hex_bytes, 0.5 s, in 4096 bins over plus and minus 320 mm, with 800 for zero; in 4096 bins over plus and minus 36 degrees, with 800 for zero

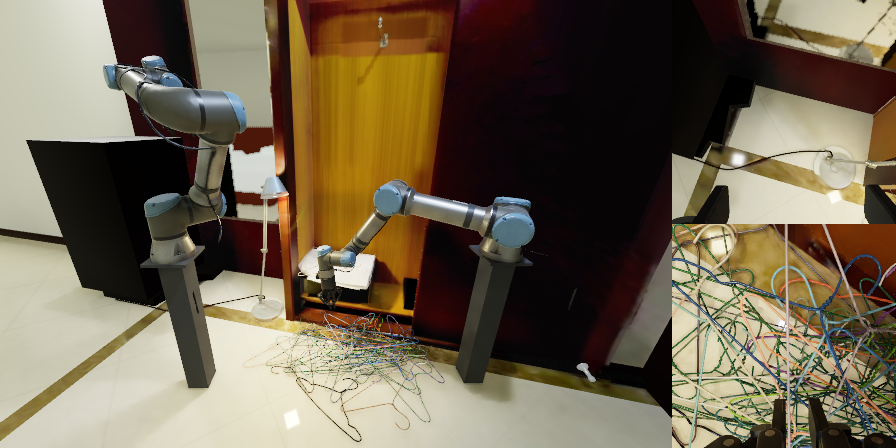R -12 892 1151, 14 98 -11, 93 -10 35, 18. L -701 67 1307, -2 87 49, 100 0 3, 88. Camera 1149, 0 35 94, 100 -1 0

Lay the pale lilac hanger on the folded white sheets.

80980B8AA7FB7F27F2CBC800800800800800800000
